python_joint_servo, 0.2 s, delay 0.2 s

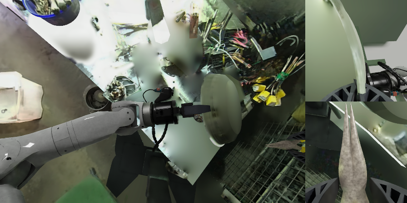R joints 76 -38 -87 -109 44 5 68, 339 -319 189, -2 15 -99, 99 17 0, 30. L joints 33 -42 3 -101 -145 16 -35, 399 -70 197, 25 -94 21, -5 21 98, 4. Camera 335 78 621, 13 3 -99, 17 -99 -1
right.servo_j([1.335, -0.657, -1.513, -1.903, 0.761, 0.084, 1.182])
right.gripper.move(0.030)
left.servo_j([0.568, -0.728, 0.045, -1.756, -2.536, 0.272, -0.614])
left.gripper.move(0.004)

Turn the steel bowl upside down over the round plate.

right.gripper.move(0.000)
left.servo_j([0.585, -0.745, 0.057, -1.722, -2.514, 0.272, -0.638])
left.gripper.move(0.000)
